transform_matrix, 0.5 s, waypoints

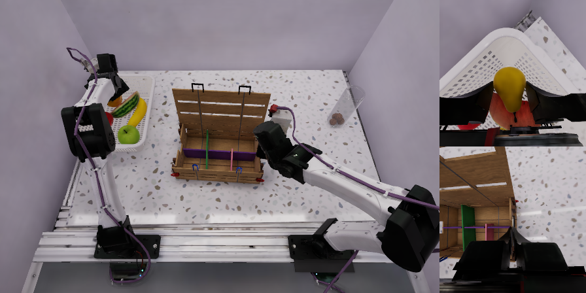R 297 -131 136, 79 1 -61, -7 -99 -11, 3. L 574 461 56, 50 53 -69, 74 -67 3, 75. Camera -118 14 850, 50 0 -87, 0 -100 0
right matrix: 0.605 -0.073 0.793 0.297 -0.132 -0.991 0.010 -0.131 0.785 -0.111 -0.609 0.136; gripper: 0.003
left matrix: 0.445 0.742 0.502 0.574 0.524 -0.670 0.525 0.461 0.726 0.029 -0.687 0.056; gripper: 0.075

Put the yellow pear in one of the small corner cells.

right matrix: 0.651 -0.069 0.756 0.294 -0.126 -0.992 0.018 -0.126 0.748 -0.106 -0.655 0.125; gripper: 0.000
left matrix: 0.460 0.723 0.516 0.576 0.516 -0.690 0.507 0.458 0.723 0.033 -0.690 0.058; gripper: 0.030
